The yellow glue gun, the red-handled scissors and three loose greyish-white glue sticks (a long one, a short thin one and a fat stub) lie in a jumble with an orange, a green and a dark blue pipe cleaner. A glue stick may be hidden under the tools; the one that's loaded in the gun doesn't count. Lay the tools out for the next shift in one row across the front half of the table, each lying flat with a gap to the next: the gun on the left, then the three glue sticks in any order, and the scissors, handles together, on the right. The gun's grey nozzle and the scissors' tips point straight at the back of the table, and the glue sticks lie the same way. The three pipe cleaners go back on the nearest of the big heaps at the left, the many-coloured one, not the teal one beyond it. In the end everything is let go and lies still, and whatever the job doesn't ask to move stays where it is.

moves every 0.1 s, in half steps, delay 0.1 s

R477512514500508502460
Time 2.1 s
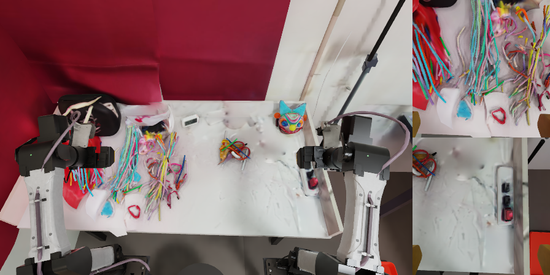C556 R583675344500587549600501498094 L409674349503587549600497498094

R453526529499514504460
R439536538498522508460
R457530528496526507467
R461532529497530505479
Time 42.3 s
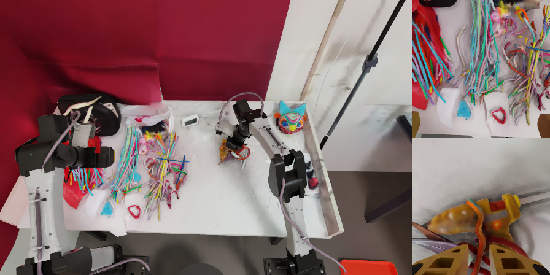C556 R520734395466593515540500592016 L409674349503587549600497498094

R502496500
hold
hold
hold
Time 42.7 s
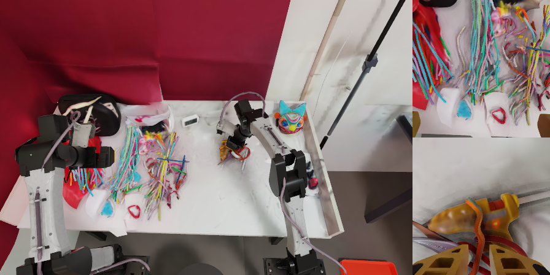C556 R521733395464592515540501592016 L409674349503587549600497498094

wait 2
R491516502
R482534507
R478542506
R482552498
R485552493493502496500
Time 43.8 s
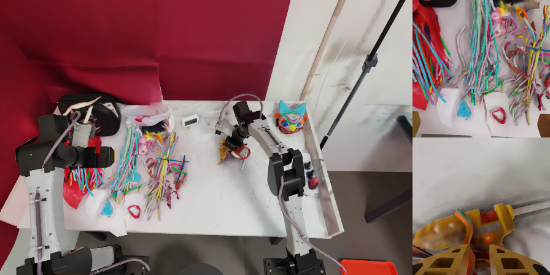C556 R519738399463591517540499592016 L409674349503587549600497498094

R490526488495502497500
R490526490495502497500
R490526488495502497500
R492522490495500497495
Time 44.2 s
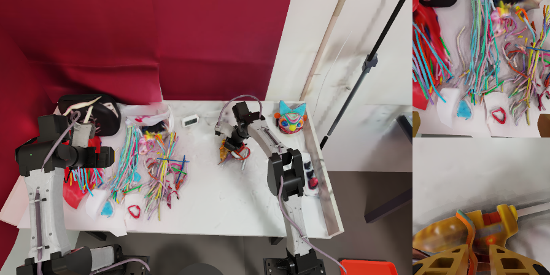C556 R518739398463592517540499591016 L409674349503587549600497498094

R497518493496500497495
R502512498496502497495
R504506501498502498495
R502498502500500500495
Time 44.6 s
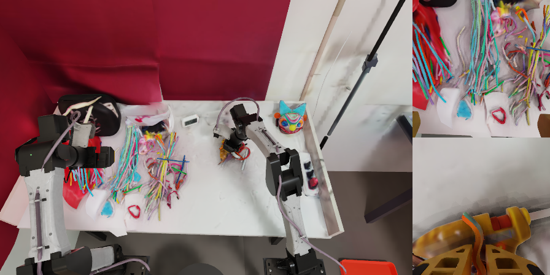C556 R517741397464592515541501591009 L409674349503587549600497498094

R502496502502500500495
R502496502502500500495
R502498500500500500495
R501494504500500500507
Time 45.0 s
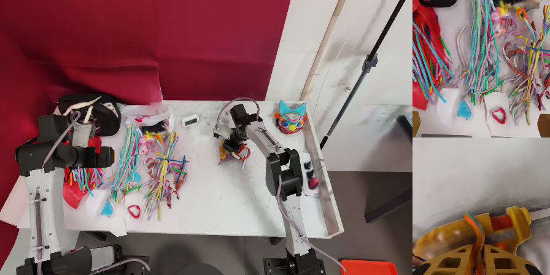C556 R517742397464592515541501591008 L409674349503587549600497498094

R500490508
R500482512
R499474516
R499462514
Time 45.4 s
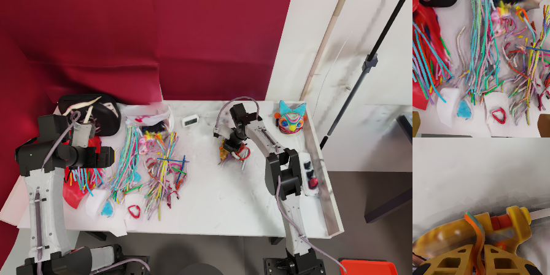C556 R517741397465593513541502591008 L409674349503587549600497498094

R502454511506500501500
R508440502505500503500
R514430491505500503500
R509432496507500504500
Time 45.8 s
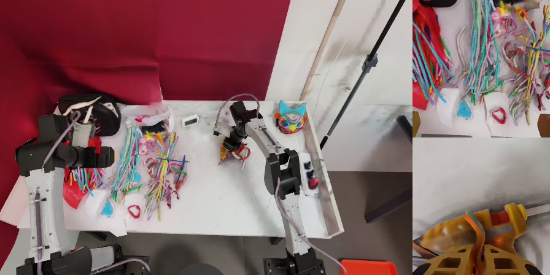C556 R518739396466594511541504591008 L409674349503587549600497498094

R504432503511498504500
R502432509515498505500
R502430511515498505500
R502432511515498505500
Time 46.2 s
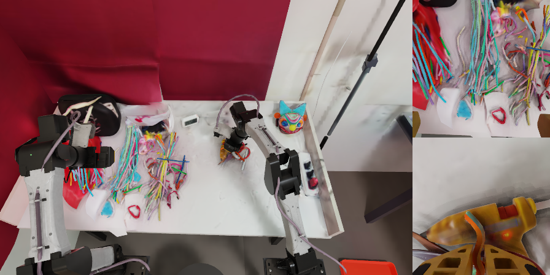C556 R518739395467594508541506591008 L409674349503587549600497498094

R501432513515498505500
R500436512515498505500
R500454508511500504500
R504482503
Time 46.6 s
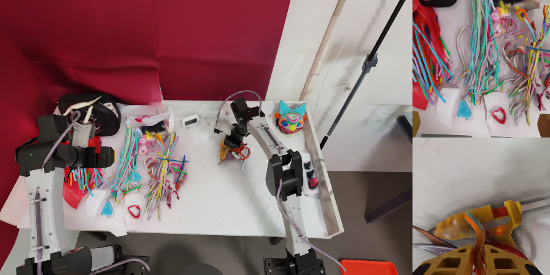C556 R518731396465593514540501591008 L409674349503587549600497498094

R504504501
R502514500
R502514500
R500514500
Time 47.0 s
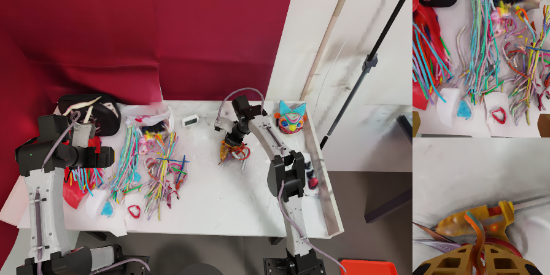C556 R518728396465592516541500591008 L409674349503587549600497498094

R498514498
R498514498
R498514498
R499514496
R499514496
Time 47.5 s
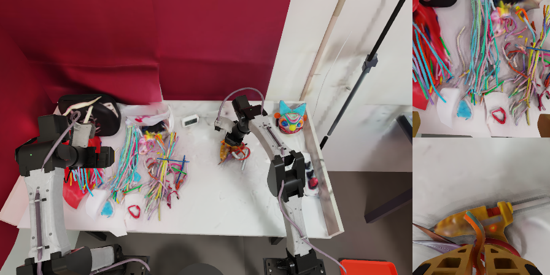C556 R518728396465592516541499591008 L409674349503587549600497498094

R501514496
R500512498
R500510498
R500508500
R500508500
R500508500
R500506500
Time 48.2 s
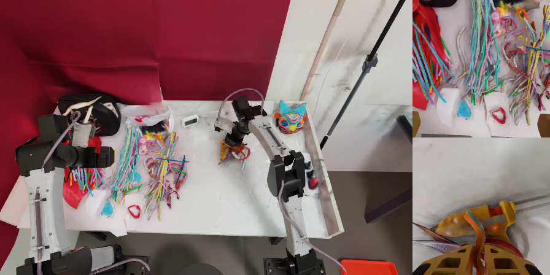C556 R518729396465592516541500591008 L409674349503587549600497498094

R500504500
hold
hold
hold
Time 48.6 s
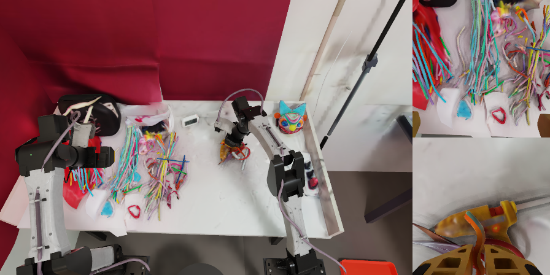C556 R518730396465592515541501591008 L409674349503587549600497498094

hold
R473488494508492500500
R446478487514484501500
R427468479518478500500
R432462476516480499500
R427446477523480499500
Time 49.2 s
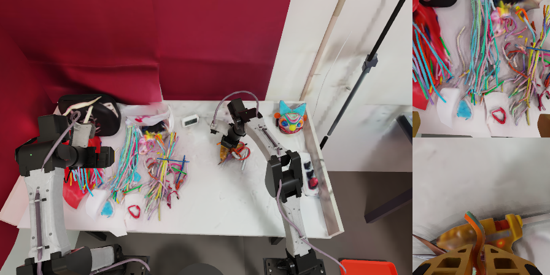C556 R512732395463592516535498593008 L409674349503587549600497498094

R430434482527480497500
R422420480533478499500
R438418483529482500500
R437414481531482500500
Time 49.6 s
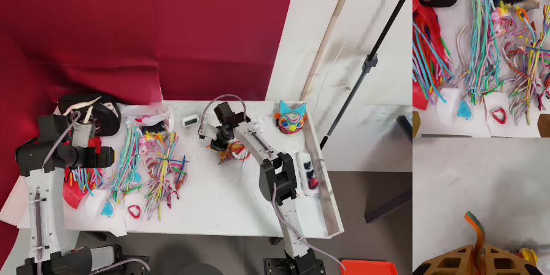C556 R501731392462591519525491596008 L409674349503587549600497498094

R434416482533482499500
R424412482535480497500
R439418481529482498500
R433412486533482501500
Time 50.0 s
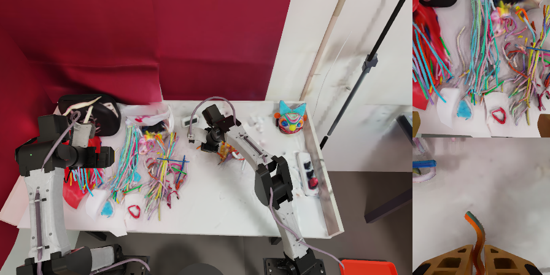C556 R490727389461589523515482597008 L409674349503587549600497498094

R429414489536482501500
R418412489539480500500
R433420486533484501500
R429430487533484501500
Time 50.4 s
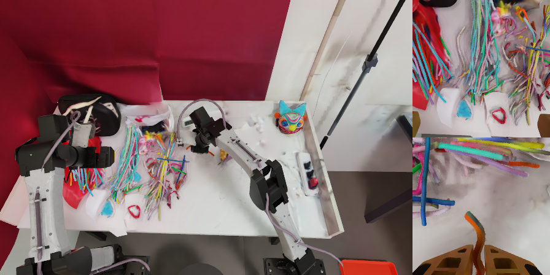C556 R479722387459586529505470595008 L409674349503587549600497498094

R429450487531484496500
R419450487533482497500
R431464488527486495500
R432488484524486493500
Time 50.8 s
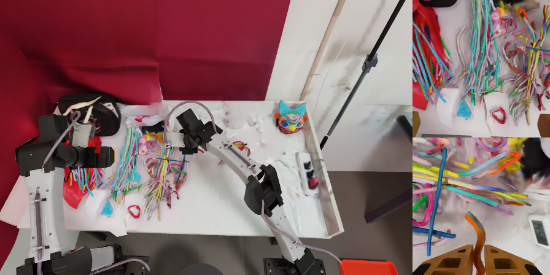C556 R468716384456582536496458591008 L409674349503587549600497498094

R431500488524486491500
R425502489526486491500
R437496487522488492500
R459504491516492493500
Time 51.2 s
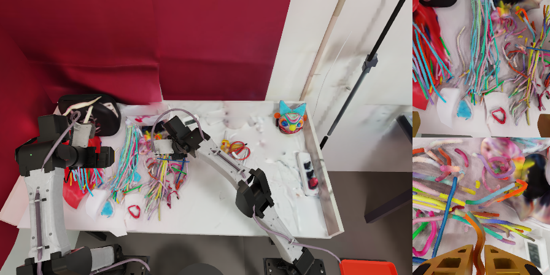C556 R457719381456581539487451586008 L409674349503587549600497498094

R480510500511498494500
R489514504509500494500
R490516500507500493500
R491522496504498493500
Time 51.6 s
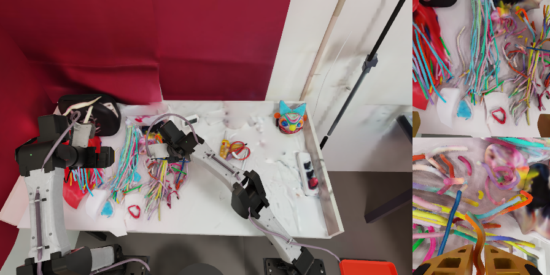C556 R454722381457580541484449584008 L409674349503587549600497498094

R489520494503498495500
R487516493503498495500
R488510491505498495500
R488510491505498495500
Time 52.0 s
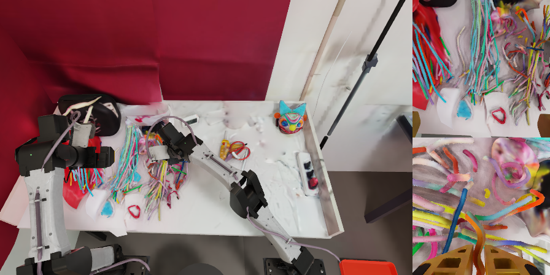C556 R454727382458582539482450585008 L409674349503587549600497498094

R486508491505498497500
R488506491
R489508492
R492506490
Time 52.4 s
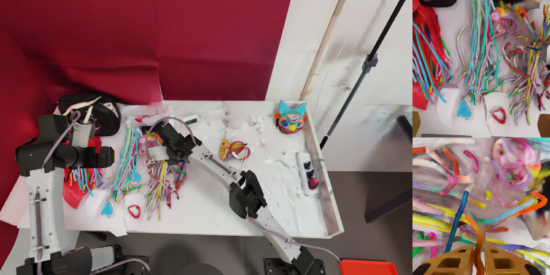C556 R453728382458582540482450584008 L409674349503587549600497498094

R492506490
R492504490
R492502490
R491500492
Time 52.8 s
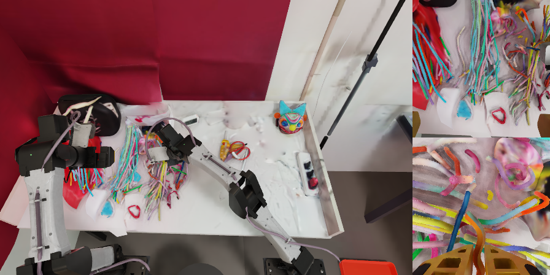C556 R453728381459582540481450584008 L409674349503587549600497498094

R495500495
hold
hold
hold
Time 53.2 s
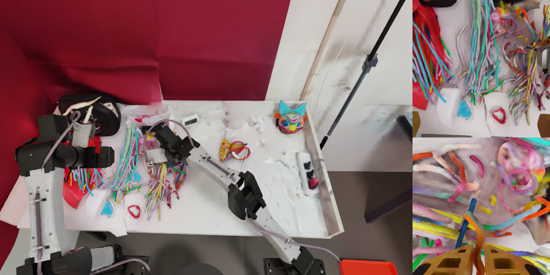C556 R452729380459582540480449584008 L409674349503587549600497498094

hold
hold
R500500500500500500514
R500500500500500500513
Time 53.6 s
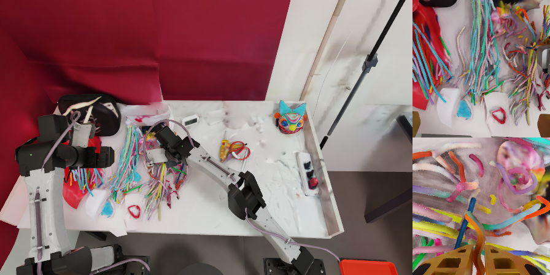C556 R452729380459582540480449584010 L409674349503587549600497498094

R500498500500500500507
hold
hold
hold
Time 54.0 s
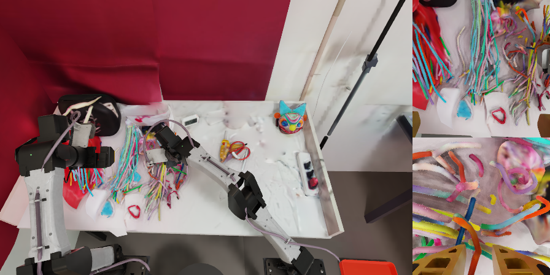C556 R452729380459582540480449584020 L409674349503587549600497498094

R497494504
R495488505
R492476509504500503500
R489462512505500505500
R492440509507502507500
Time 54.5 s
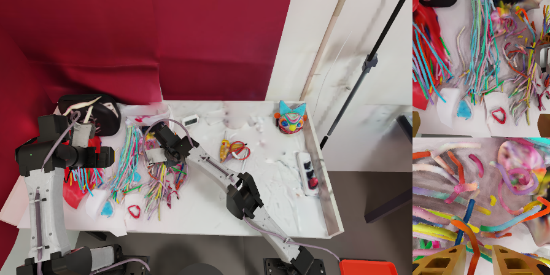C556 R452728381460582540480450584020 L409674349503587549600497498094

R494428507510502512500
R532426505500512512500
R567420502489520512500
R590414498483528515500
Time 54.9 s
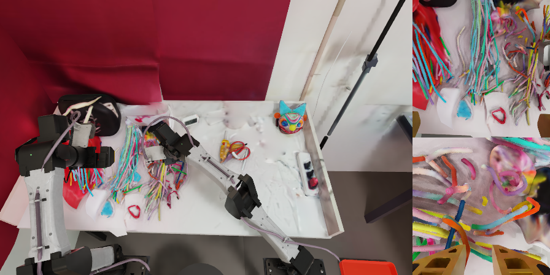C556 R452726381461583540480450585020 L409674349503587549600497498094

R598402510486534520500
R585412512486532520500
R582438507482532517500
R584460501477534514500
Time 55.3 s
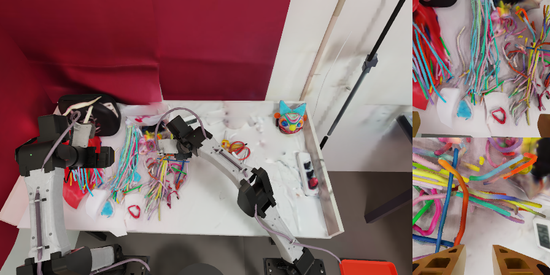C556 R467720382465585538495457590020 L409674349503587549600497498094

R574466497479530512500
R575462503481532512507
R579460502481534512507
R569458500483530513500
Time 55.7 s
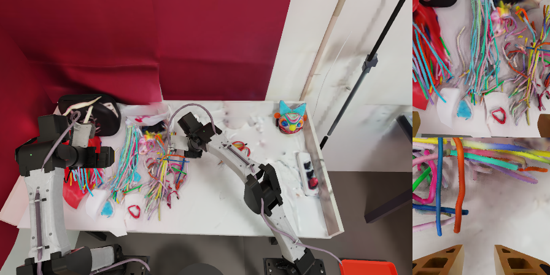C556 R478724383471590532508469595025 L409674349503587549600497498094

R573464501483534511500
R578470500483536511500
R568470498486532509500
R573472501486534509500
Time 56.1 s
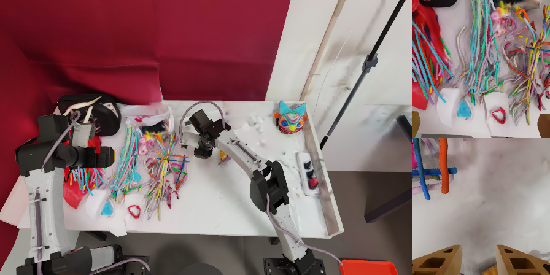C556 R490727384476593526523479595027 L409674349503587549600497498094

R577474502484536509500
R568472498486532509500
R571474502488534508500
R576476499487536505500
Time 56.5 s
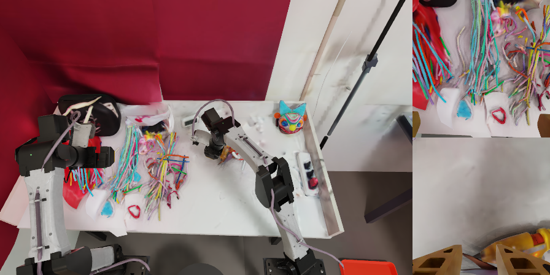C556 R502731385481596520538488592027 L409674349503587549600497498094

R566472497489532506500
R569474502491536506500
R567476502491536504500
R566478499491534504500
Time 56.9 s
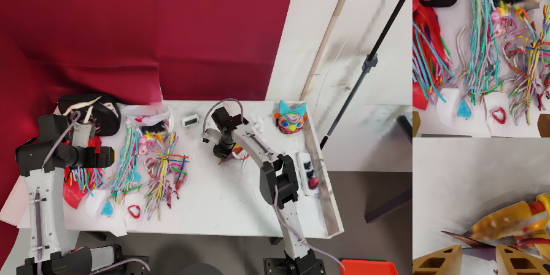C556 R512734386486598515551494586027 L409674349503587549600497498094

R547470501497526505500
R539474498497522504500
R536472495497520504500
R538474496498520502500
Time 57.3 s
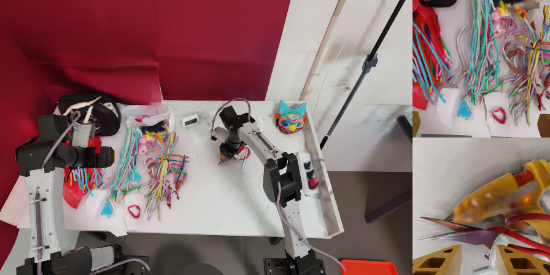C556 R519736386488599512561498580027 L409674349503587549600497498094

R537476499498520502500
R535474499498518502500
R531476500500516502500
R528476502500514502500
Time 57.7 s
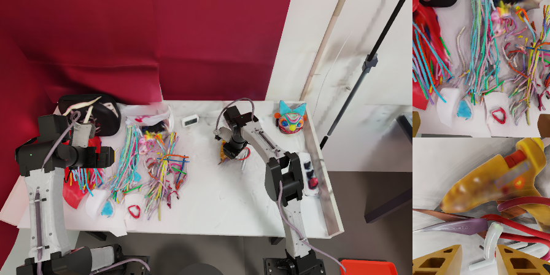C556 R523736386490599509566500575027 L409674349503587549600497498094

R528478502500514500500
R528480502500514500500
R522480502502512500500
R518480502502510500500
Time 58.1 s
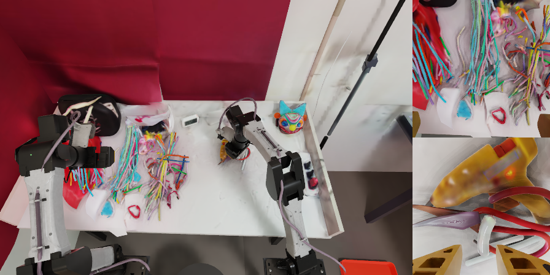C556 R526736386491599509568500573027 L409674349503587549600497498094

R516480499502510500500
R515480499502508502500
R515480499502508502500
R515480499502508502500
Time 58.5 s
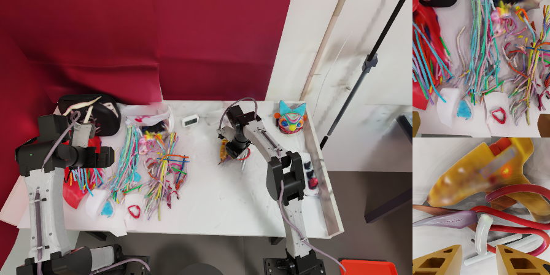C556 R526736386491599509569500572027 L409674349503587549600497498094

R511480498502506502500
R504478499
R500478498
R498480500
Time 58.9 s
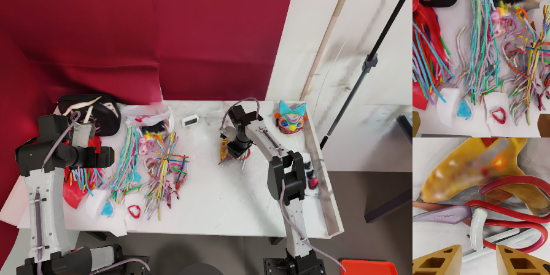C556 R528736386492599508571500570027 L409674349503587549600497498094

R498488500
hold
hold
R498504500
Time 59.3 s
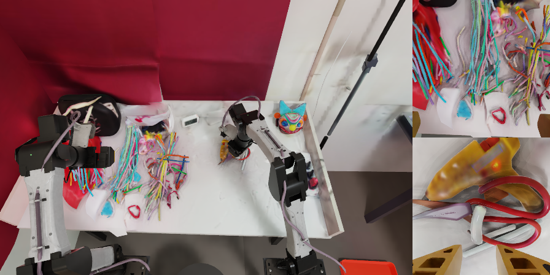C556 R528733386491599510571500570027 L409674349503587549600497498094

R498504500
R498504500
R498504500
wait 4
R498524502500508500500
R493544503500518500500
R494550501500518500500
R494542501500514498500
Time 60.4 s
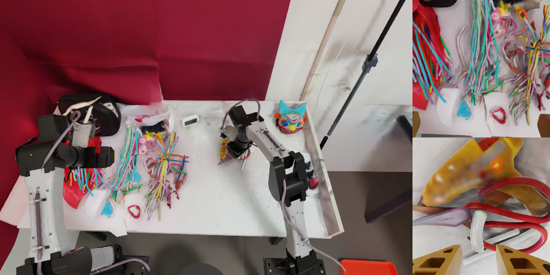C556 R528737386490599510574500567027 L409674349503587549600497498094

R496530501500508498500
R495524503
R497522504
R498520502
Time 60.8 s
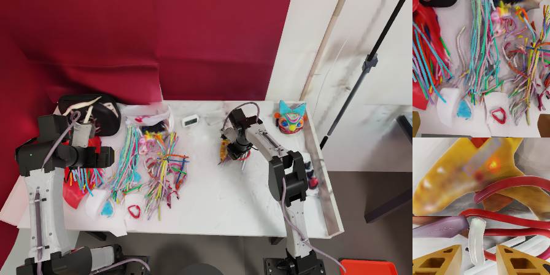C556 R528741387490599511577501563027 L409674349503587549600497498094

R498518502
R498518500
R498516502
R498516502
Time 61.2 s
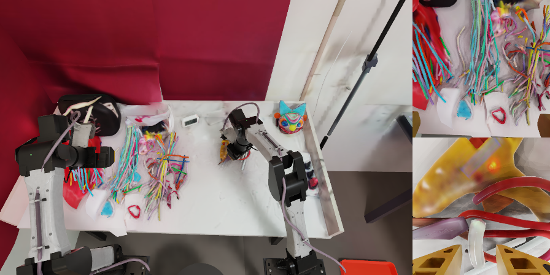C556 R528741387490599511578501563027 L409674349503587549600497498094

R498514500499500496495
R498514500499498496495
R498514500498498498494
R496512497498498498494
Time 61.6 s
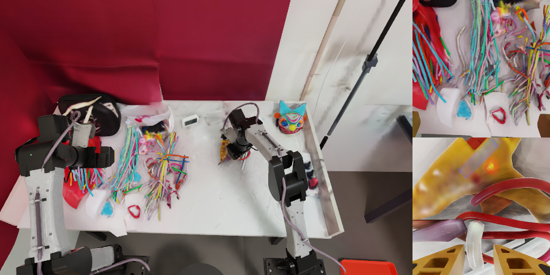C556 R528742387491599512578500563021 L409674349503587549600497498094

R496508497498498500494
R498504498498498500494
R500502500498500500494
R500502500500500500495
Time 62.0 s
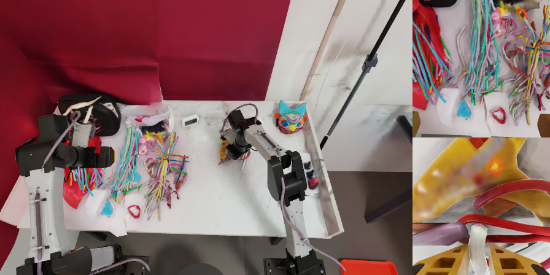C556 R527743387491599511578500563014 L409674349503587549600497498094

R500502500500500500495
R500502500500500500495
R499496504500500500507
R499492506
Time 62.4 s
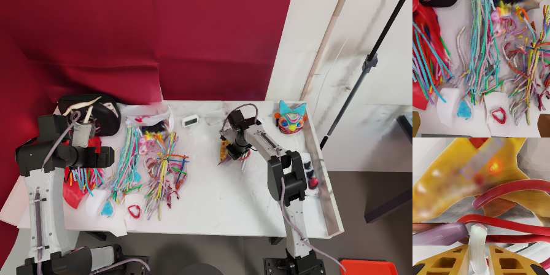C556 R527743387491599511578500563014 L409674349503587549600497498094

R496480509
R495468513
R499446506
R502424498
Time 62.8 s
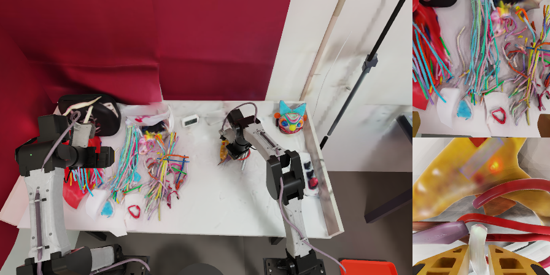C556 R527742387492599508578501563014 L409674349503587549600497498094

R502434498507500504500
R499440506509500504500
R498442512513500505500
R498444512513500505500
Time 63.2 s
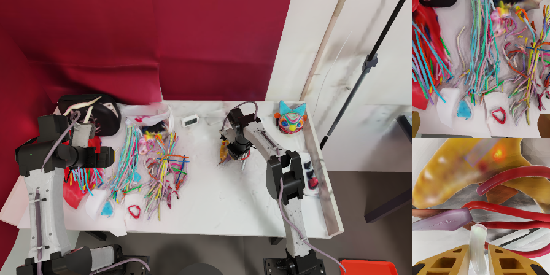C556 R528740385493600505578502563014 L409674349503587549600497498094

R498446512513500505500
R498446512513500505500
R498448512513500505500
R498456510511500504500
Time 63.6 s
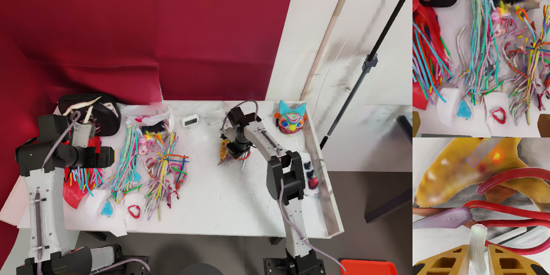C556 R528738385493599507578501563014 L409674349503587549600497498094

R501474506506500501500
R502496502
R502508498
R503510496
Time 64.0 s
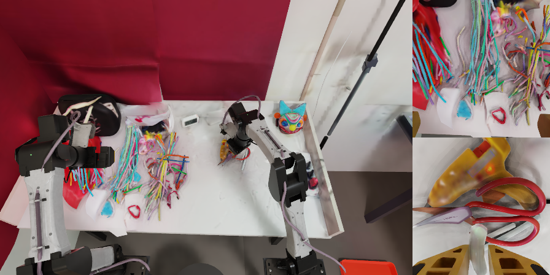C556 R527732387491599512578499563014 L409674349503587549600497498094

R503510496
R502510498
R500510498
R500510498
R500510498
R500508498
R500508498
R514510472496510499500
R528510444492522498500
R537504428492530500500
R539480430500536502500
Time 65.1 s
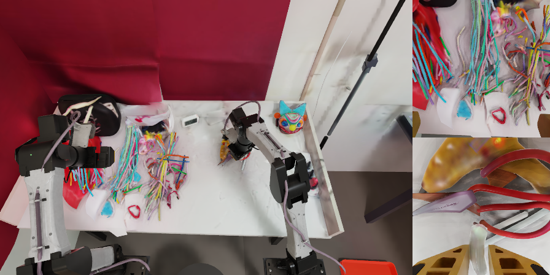C556 R530737380493600506580502560014 L409674349503587549600497498094

R539470430502538502500
R541476431500540500500
R543486431500542500500
R547492430498544500500
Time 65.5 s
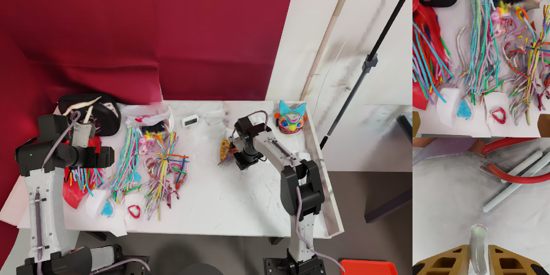C556 R535735368495600504588503547014 L409674349503587549600497498094

R549490430498544500500
R547490432500544498500
R547492430500544498500
R545494430500542498500
